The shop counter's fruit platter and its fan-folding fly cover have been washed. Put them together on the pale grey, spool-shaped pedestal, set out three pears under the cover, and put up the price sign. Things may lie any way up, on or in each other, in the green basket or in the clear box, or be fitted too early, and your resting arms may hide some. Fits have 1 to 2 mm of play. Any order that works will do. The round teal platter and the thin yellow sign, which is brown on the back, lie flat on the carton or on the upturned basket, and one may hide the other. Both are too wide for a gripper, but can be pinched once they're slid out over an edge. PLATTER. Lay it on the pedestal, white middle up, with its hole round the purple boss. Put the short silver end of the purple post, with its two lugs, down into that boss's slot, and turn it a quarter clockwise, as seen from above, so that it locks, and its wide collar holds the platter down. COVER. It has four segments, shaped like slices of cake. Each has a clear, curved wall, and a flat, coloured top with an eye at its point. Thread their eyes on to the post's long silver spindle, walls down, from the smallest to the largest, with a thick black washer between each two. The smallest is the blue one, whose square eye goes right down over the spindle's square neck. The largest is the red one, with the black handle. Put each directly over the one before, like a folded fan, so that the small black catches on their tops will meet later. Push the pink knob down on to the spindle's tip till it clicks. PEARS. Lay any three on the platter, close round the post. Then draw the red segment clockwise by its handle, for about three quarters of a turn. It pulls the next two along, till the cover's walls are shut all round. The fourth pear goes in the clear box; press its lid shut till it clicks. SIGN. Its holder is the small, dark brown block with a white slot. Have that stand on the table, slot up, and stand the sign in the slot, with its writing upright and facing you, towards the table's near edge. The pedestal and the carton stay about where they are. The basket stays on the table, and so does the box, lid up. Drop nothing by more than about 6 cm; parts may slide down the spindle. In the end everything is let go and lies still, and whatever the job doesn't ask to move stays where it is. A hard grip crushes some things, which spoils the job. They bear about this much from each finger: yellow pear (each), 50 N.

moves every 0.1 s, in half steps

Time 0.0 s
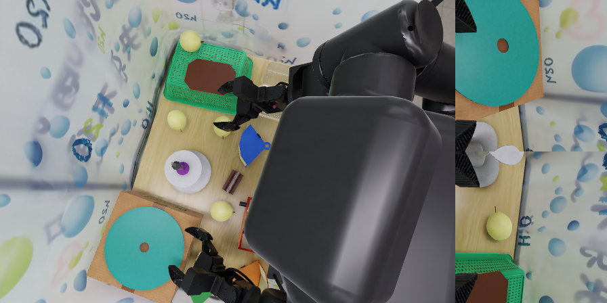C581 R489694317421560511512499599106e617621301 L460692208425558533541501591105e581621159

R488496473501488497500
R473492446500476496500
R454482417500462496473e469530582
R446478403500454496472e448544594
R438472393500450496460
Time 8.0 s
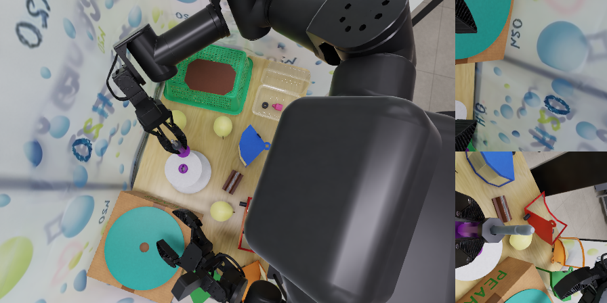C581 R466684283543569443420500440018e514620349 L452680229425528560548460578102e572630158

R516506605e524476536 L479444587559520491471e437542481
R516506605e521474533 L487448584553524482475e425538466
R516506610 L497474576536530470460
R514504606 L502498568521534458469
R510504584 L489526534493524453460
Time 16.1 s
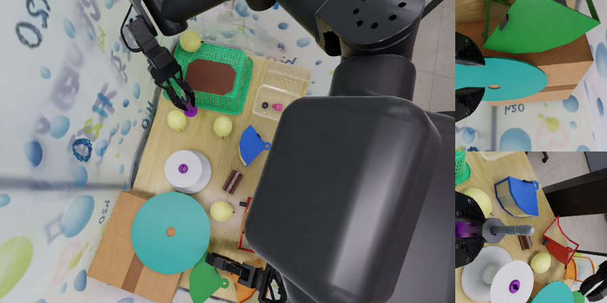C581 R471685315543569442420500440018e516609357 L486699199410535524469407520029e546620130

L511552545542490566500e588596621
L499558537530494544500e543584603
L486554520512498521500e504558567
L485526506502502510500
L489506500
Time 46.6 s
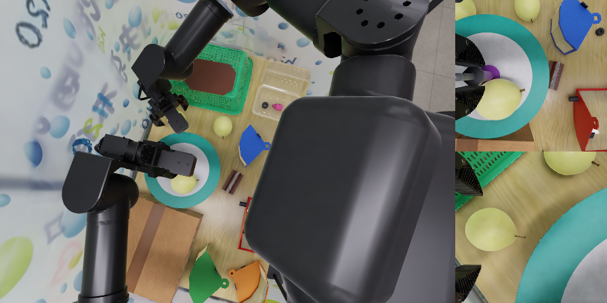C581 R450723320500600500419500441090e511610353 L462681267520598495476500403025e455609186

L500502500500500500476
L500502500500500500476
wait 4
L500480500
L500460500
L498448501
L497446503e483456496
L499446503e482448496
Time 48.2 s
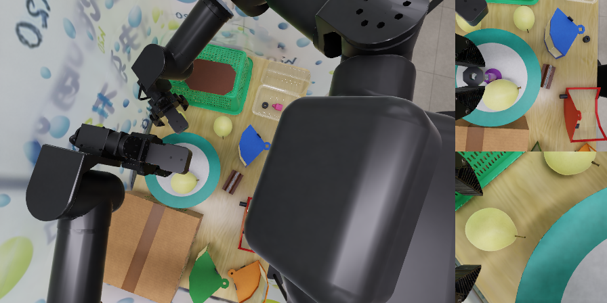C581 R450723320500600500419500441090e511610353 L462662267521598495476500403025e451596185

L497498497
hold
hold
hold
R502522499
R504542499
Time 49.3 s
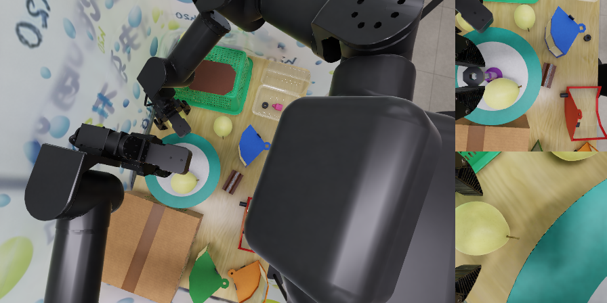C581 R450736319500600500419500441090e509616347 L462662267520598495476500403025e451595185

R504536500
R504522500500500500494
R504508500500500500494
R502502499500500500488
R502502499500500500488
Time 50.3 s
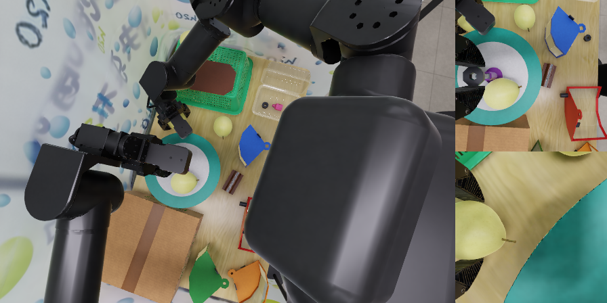C581 R450739320500600500419500441075e509618346 L462662267520598495476500403025e451595184

R500502500500500500494
R502502499500500500504
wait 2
R500486500 L495500476
R500470500 L489500455
R496442501 L481502422
R489422500 L479502399e515476409
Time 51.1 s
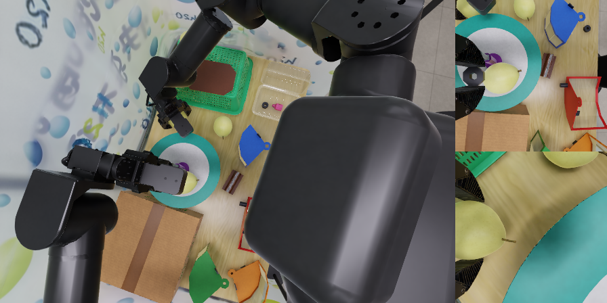C581 R452734320501600501419501441075e510615349 L460662258520598495476500403025e452594176

R484394491 L476504390e521472402
R480372482 L477504389
R471366462498498505500 L478506391
R467370446498496505500e501470515 L476506391
R465396417498492505500e482488492 L478506391
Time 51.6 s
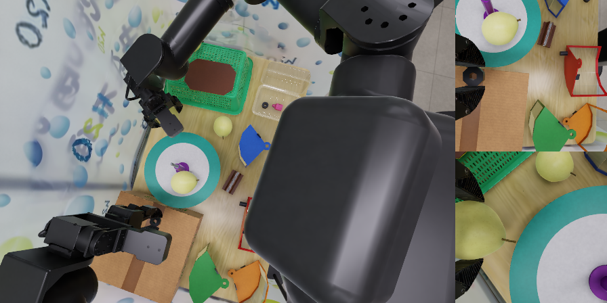C581 R448703311500600501420501440075e511605356 L453662226520598495476500403025e461589151

R460418393496492506500 L478506391
R476446372497488503500 L483506415
R484464367497486503500 L485504437
R507474371500486500500 L492502469
R520472382502486499500 L496504491
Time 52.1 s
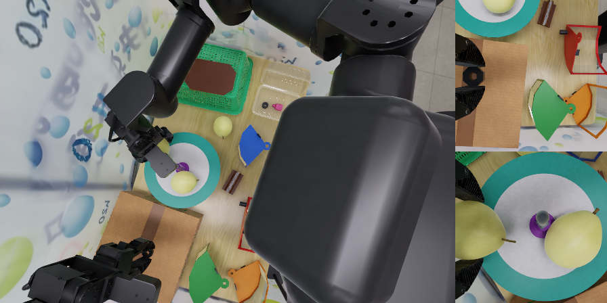C581 R446693280500600499426499432075e500606345 L449663209520598495476500403025e468587140

R520478418502488499500e476516460
R515484449502492499500e488514474
R509518478 Le496486501
R502544489 Le496484501
R503548503
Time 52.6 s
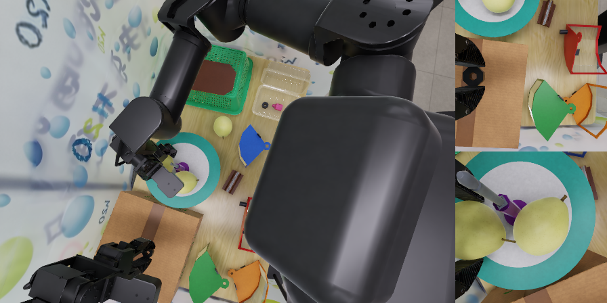C581 R449696271500600500430500429075e497610338 L449663209520598495476500403025e468586141

R503536501
R497516499
R498504501
hold
hold
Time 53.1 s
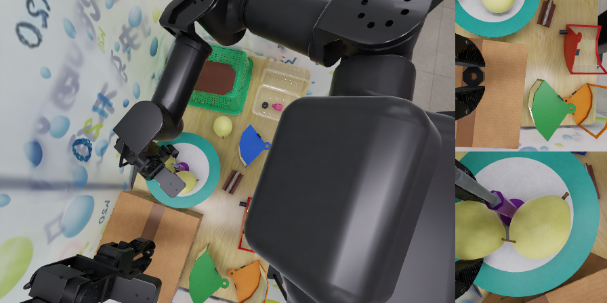C581 R449699271500600500430500429075e498612337 L449663209520598495476500403025e467586141

hold
R496508501
R497518503
R501522504
R503518501
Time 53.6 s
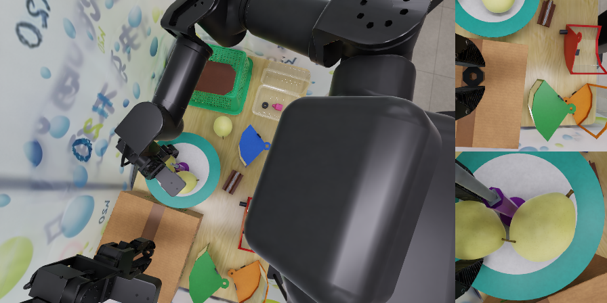C581 R449702271500600500430500429075e498613337 L449663209520598495476500403025e467586141

R500510500500500500514
R500508500500500500512
R503504501500500500509
hold
hold
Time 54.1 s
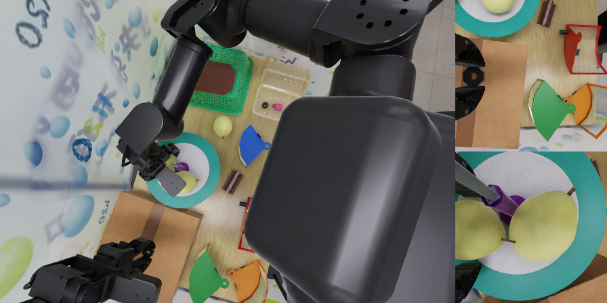C581 R448703271500600500430500429086e498613337 L449663209520598495476500403025e467586141

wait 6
R500484500
R500468500
R496444500
R494428500
R516424520489510498500
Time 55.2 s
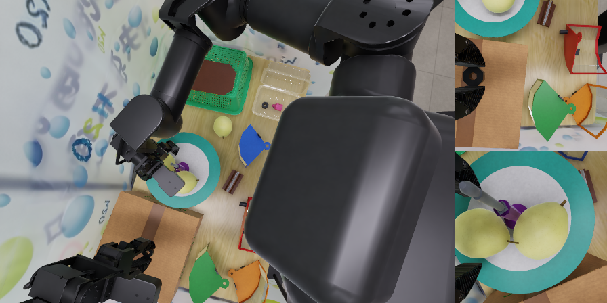C581 R450694272501600500430501429086e498610339 L449663209520598495476500403025e467586141

R540428538479518491500
R564470568474532486500
R579508575467540485500
R590540581470546483500
R585552579476546488500
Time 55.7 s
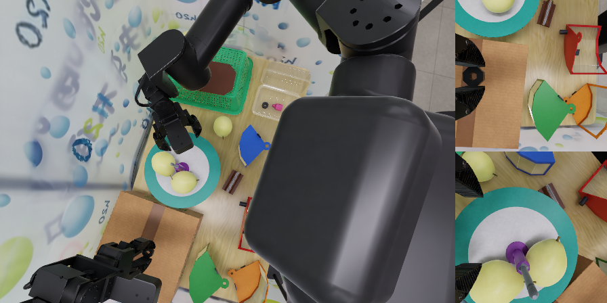C581 R468691289507596471409494458086e525608362 L449663209520598495476500403025e467586141

R585566573481546488500e626502547
R582572572483548489500e617496533
R580578564488548492500
R577582567493548492500
R577588563495546493500
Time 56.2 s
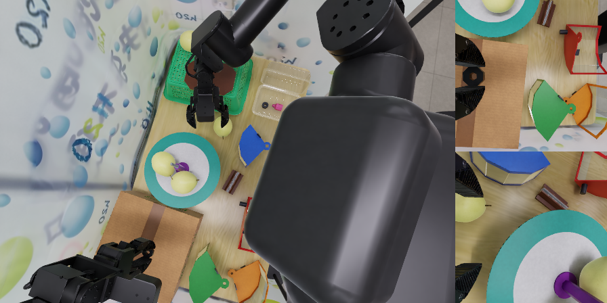C581 R486710306496591459400497502086e550606370 L449663209520598495476500403025e467586141

R574592566500546494500
R563576549500536494500
R548558537502526495500
R523528517501514497500
R510510505
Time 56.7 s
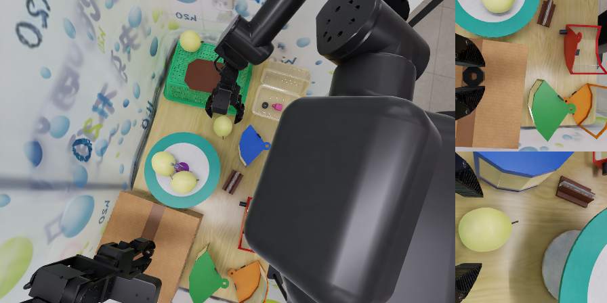C581 R497724316489591461403500526086e557605370 L449663209520598495476500403025e467586141

hold
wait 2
R497518493
R497538486
R499544481
R501542485
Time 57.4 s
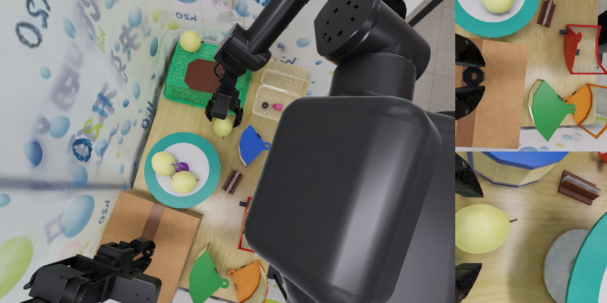C581 R497730314489591461404500527086e555609368 L449663209520598495476500403025e467586141

R499536485
R500532489
R498530490
R498532490
R499518492500500500494
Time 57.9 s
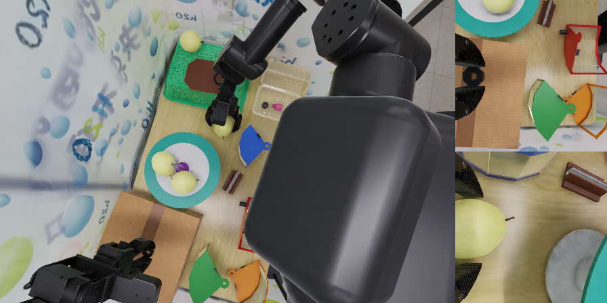C581 R496739311489591461404500527085e553616365 L449663209520598495476500403025e467586141

R501506497500500500494
R500500500500500500488
R500500500500500500488
R500500500500500500488
R500500500500500500488
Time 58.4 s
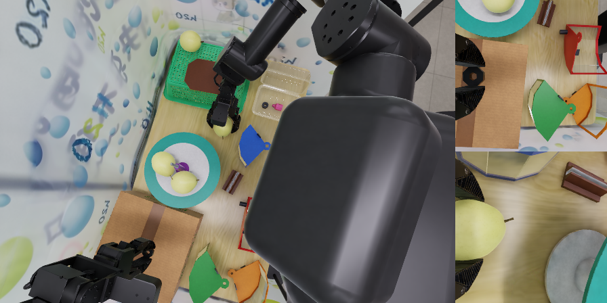C581 R496739310489591461404500527076e552616365 L449663209520598495476500403025e467586141

R500500500500500500494
R500500500500500500494
R500500500500500500494
R500500500500500500504
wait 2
R500484500
R500468500
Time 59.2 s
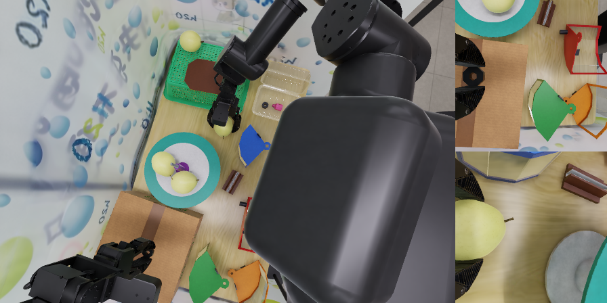C581 R497738311489591461404500527076e553614366 L449663209520598495476500403025e467586141

R495440498
R490420497
R480390486491502505500
R473368474486504507500
R459366458483502511500
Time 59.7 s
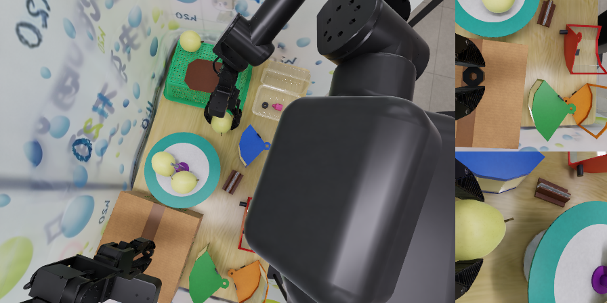C581 R495713307487588455404500529076e557603371 L449663209520598495476500403025e467586141

R450372442479502512500
R438396421481498507500
R427418408485494506500
R417440392503492501500
R414460391522490496500e371610440
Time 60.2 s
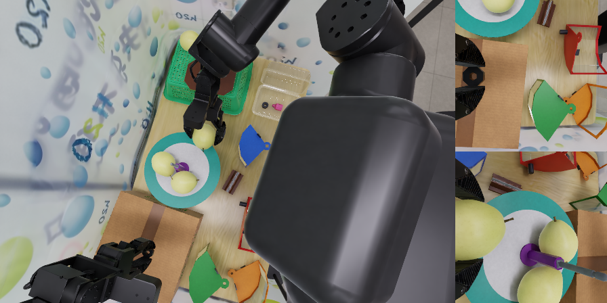C581 R479695287488587451404502528076e547607368 L449663209520598495476500403025e467586141

R429460401521492499500e371594431
R447464426517498500500
R473506467513498500500
R487536483
R501548502
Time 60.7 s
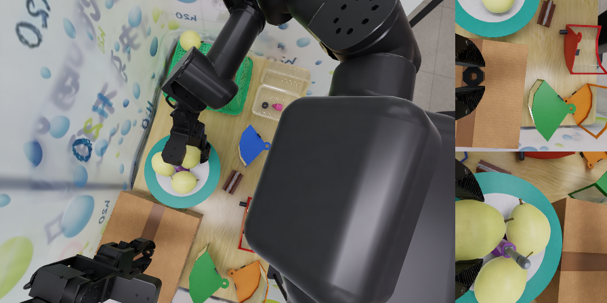C581 R470694275489591461403500525076e528620357 L449663209520598495476500403025e467586141

R502538499
R499518498
R501504497
R499498496
R499498496
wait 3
R499506498
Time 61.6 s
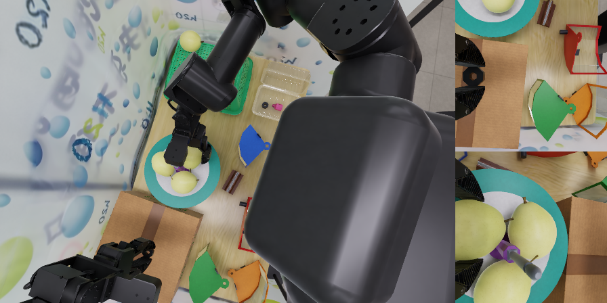C581 R471699275490592461403500525076e529621357 L449663209520598495476500403025e467586141

R501516497
R504520500
R503518501
R500510500500502500514
R500504500500502500512
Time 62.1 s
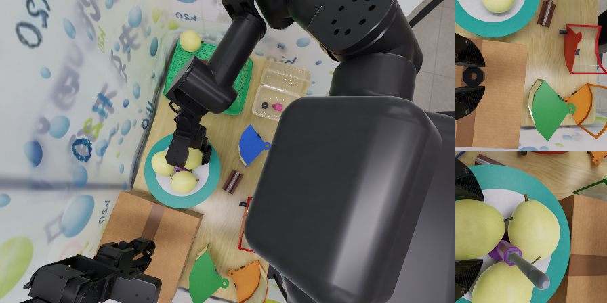C581 R471703274489591461403500526078e529622356 L449663209520598495476500403025e467586141

R503502501500500500509
hold
R503502503
R503502503
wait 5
R500484500
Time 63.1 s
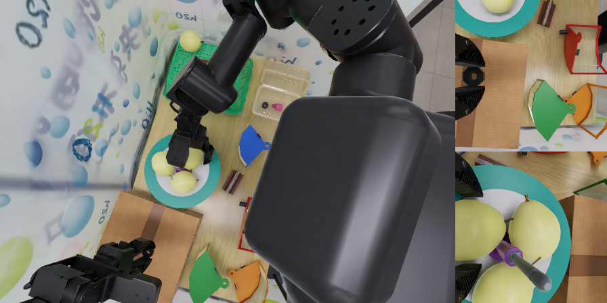C581 R471703275489591461403499526087e530622356 L449663209520598495476500403025e467586141

R500468500
R494442500
R492426501
R527426515504484505500
R565436531508468505500
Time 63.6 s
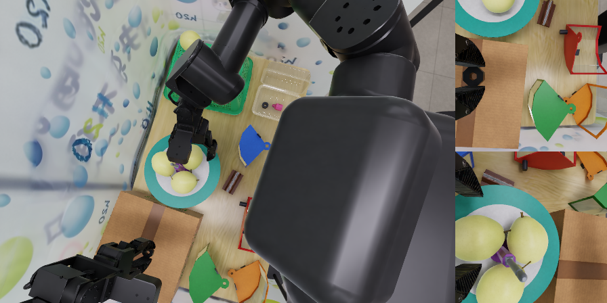C581 R474689275491592461402500521087e529617359 L449663209520598495476500403025e467586141

R595472543514458503494
R607498545517454504494
R618530547516454503488
R618550546515454501488
R618568547516456498488
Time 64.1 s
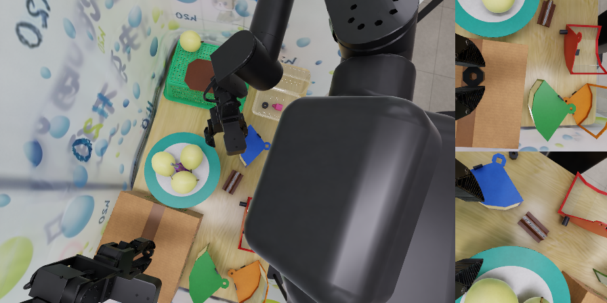C581 R503693288501597474403494476074e542602370 L449663209520598495476500403025e467586141

R614574543514458497488
R614580543514460497488
R611582544515462499488e548508501
R596564534511470496488e540508500
R578544526509478495488
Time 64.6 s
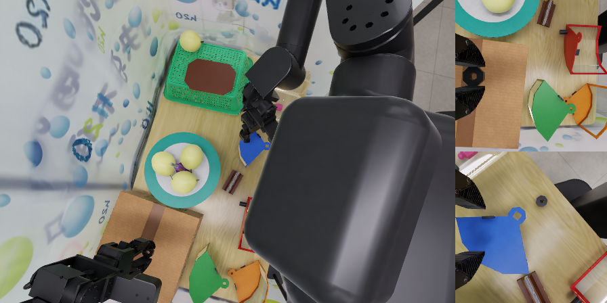C581 R527710298507599487417498444055e553601371 L449663209520598495476500403025e467586141

R537522514504488499488
R517508504501496497488
R499502503500500500488
R498502501500500500488
R498500501500500500488
